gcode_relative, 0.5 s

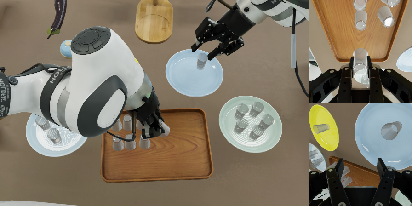R 558 -115 134, -18 56 -81, 2 -82 -58, 61. L 321 -6 132, 2 -36 -93, 100 8 -1, 27. Camera -16 3 850, 49 1 -87, 6 -100 2

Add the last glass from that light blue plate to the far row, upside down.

T1 G91 G1 X15.0 Y-11.5 Z-16.3 A-8.5 B0.2 C1.0 S61.2
T2 G91 G1 X-3.2 Y-3.8 Z-14.6 A10.9 B0.8 C0.2 S0.2
